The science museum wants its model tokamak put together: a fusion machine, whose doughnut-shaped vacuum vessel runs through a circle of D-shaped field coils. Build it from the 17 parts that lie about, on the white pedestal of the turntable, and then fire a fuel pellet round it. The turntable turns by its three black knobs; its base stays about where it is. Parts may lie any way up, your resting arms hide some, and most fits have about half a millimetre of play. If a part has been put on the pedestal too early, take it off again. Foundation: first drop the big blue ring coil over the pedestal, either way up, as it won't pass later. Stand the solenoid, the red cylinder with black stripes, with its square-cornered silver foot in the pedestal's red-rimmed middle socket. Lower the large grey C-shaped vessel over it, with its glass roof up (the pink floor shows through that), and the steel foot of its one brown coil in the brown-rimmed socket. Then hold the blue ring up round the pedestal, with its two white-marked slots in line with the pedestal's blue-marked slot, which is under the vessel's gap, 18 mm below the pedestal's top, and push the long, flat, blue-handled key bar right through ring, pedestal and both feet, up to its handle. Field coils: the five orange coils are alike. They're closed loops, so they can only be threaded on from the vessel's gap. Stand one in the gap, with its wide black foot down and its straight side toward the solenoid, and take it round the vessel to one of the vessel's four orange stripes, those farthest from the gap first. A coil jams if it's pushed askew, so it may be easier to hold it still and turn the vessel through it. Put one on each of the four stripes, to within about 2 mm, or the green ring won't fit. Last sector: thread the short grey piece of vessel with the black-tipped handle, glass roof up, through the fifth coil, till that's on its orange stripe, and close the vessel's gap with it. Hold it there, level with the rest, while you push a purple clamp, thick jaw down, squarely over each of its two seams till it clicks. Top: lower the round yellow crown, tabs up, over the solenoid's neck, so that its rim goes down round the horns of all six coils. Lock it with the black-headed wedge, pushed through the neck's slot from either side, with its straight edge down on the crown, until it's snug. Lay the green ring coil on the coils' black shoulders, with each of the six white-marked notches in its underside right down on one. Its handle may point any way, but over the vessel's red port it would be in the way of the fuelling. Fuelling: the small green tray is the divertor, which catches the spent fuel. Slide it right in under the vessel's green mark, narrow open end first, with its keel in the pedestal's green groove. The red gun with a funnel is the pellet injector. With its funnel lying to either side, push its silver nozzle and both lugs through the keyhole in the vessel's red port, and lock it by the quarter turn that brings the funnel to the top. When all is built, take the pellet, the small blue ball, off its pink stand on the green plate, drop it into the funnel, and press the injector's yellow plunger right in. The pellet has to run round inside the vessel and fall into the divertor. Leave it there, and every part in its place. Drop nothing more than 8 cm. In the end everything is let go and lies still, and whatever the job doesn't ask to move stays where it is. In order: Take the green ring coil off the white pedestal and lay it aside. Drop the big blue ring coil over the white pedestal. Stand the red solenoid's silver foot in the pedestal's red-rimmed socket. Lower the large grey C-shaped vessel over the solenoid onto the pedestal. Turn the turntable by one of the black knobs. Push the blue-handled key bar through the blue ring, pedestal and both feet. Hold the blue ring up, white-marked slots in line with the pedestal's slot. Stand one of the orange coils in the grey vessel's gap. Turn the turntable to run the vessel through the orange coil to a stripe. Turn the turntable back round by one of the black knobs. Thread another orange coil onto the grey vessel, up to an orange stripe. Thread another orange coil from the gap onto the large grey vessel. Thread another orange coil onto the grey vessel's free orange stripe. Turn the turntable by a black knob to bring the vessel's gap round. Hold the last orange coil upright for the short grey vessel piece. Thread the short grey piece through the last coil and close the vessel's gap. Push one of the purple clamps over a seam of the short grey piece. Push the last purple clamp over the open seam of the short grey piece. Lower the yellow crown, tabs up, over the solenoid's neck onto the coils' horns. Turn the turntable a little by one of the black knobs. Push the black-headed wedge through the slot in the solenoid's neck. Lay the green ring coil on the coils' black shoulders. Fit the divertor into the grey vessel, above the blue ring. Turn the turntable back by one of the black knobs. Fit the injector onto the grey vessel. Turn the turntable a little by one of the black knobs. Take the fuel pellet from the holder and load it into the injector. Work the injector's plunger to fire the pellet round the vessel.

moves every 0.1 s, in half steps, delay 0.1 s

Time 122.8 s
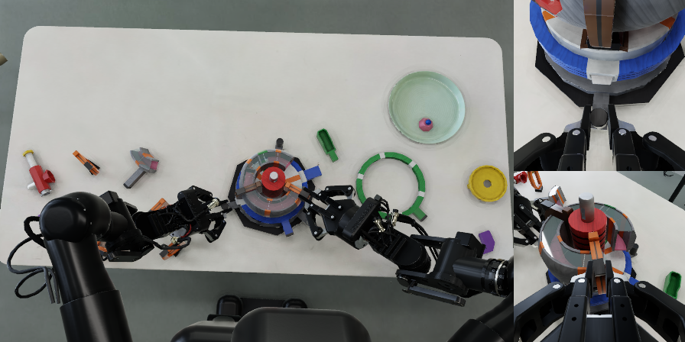C578 R523800303434550556436502423016e609724253 L482831299559575531542504410020e425724279

R483502479496500502500 L555500429494510494500
R477502473494500502500 L565498427492510494500
R472502467494500504500 L571498426492512494500
R500500500500500500490 L500500500500500500500
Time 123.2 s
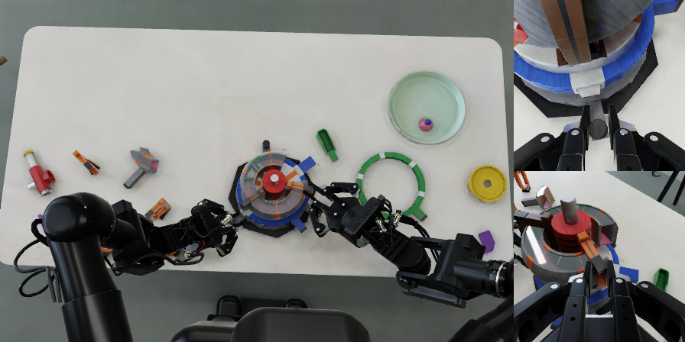C578 R525800306439550561431505427019e610725253 L490831291560574529541503409020e426725279

R500500500500500500492 L500500500
R502500500500502500493
L508500494
L504502494
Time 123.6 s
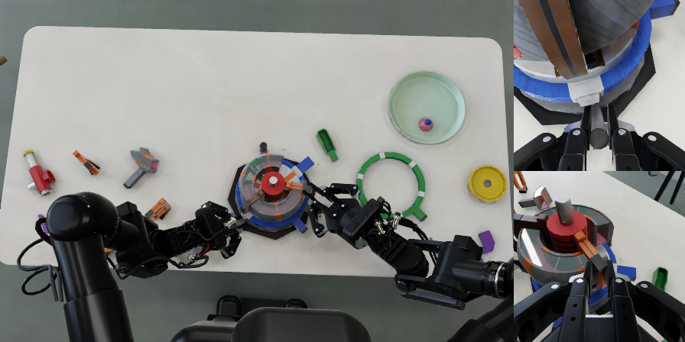C578 R525800305438550561432504427018e610725253 L490831292560574530542503409018e427725279

L504502494
R502500500500500500514 L504500494
R502500500500500500511 L504500494
R502498500500502500507 L502502494
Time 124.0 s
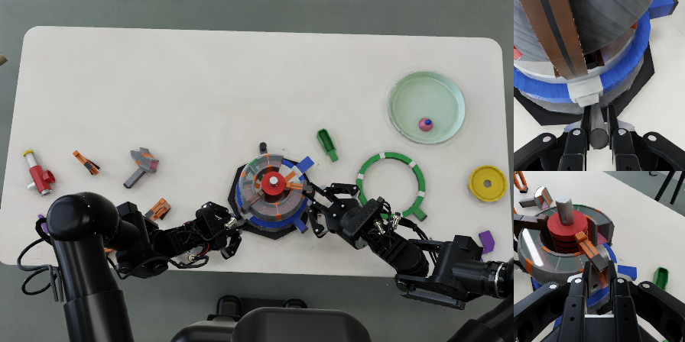C578 R525800305438550560432504427024e610725253 L490831291560574530541503409018e427726279

L502502496
hold
hold
R512492491
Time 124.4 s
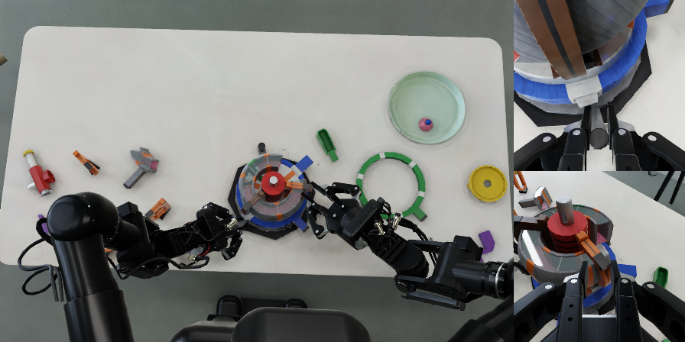C578 R525800305438550561432504427028e610724252 L491831291560574529541502409018e427726279

R521484483
R527480481
R529478481
R515486483500496500500 L492500506
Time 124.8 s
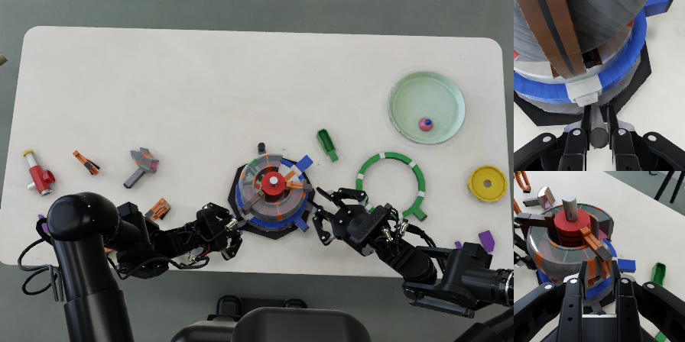C578 R529797300438550560432504427028e613722249 L491831291560574529541502409018e427726279

R503494488498494502500 L485500511498502500500
R500496490498492502500 L471500523
R499498488500492500500 L464498536500500500500e467496490
R502498498 L471498531e472498491
